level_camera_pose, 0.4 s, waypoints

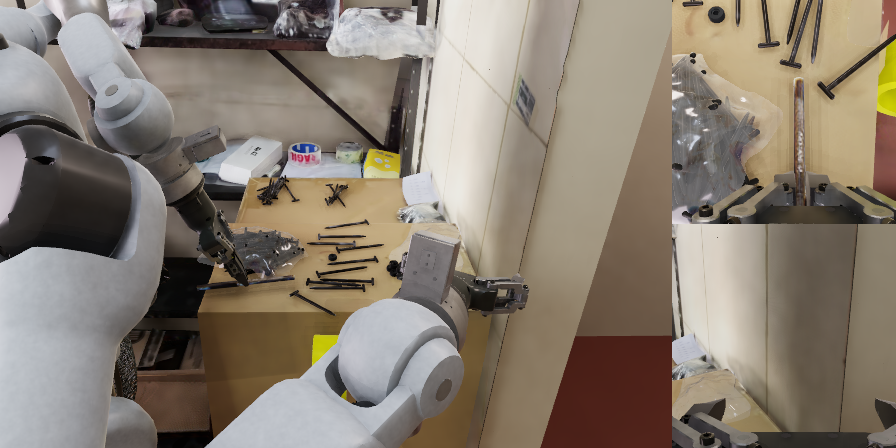R 180 398 613, 45 24 86, 89 1 -46, 102. L -138 522 753, 42 90 8, 17 0 -99, 8. Camera 595, 0 49 87, 100 -1 0
R545599403545524586589501454102 L465631438542590508517500401008

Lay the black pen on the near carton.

L466633438542591507517499401022
